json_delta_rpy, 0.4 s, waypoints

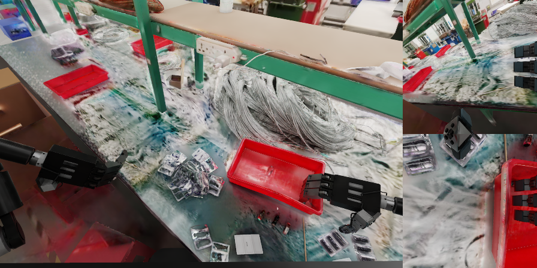R 314 -472 46, -8 -25 -97, -93 -34 16, 114, tips -112 -41 144, -160 -171 128, -134 -193 130, -108 -213 122. L 464 420 198, 89 31 -35, 31 -95 -5, 114, tips -111 41 144, -161 174 130, -136 197 129, -109 215 122. Base. Camera 41 -2 768, 69 1 -72, 0 -100 -1

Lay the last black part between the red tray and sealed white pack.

{"right": {"position": {"x": 0.8, "y": 0.3, "z": -8.6}, "thumb": {"thumb_x": 0.0, "thumb_y": -0.4, "thumb_z": -0.2}, "index": {"index_x": 1.1, "index_y": 2.7, "index_z": -8.4}, "ring": {"ring_x": 0.3, "ring_y": 0.4, "ring_z": 0.2}}, "left": {"position": {"x": -0.1, "y": 0.1, "z": 0.0}, "rotation": {"roll": 0.0, "pitch": 0.1, "yaw": 0.0}, "thumb": {"thumb_x": -0.1, "thumb_y": 0.0, "thumb_z": 0.0}, "index": {"index_x": 0.2, "index_y": -0.2, "index_z": 0.1}, "middle": {"middle_x": 0.6, "middle_y": -0.7, "middle_z": 0.4}}}
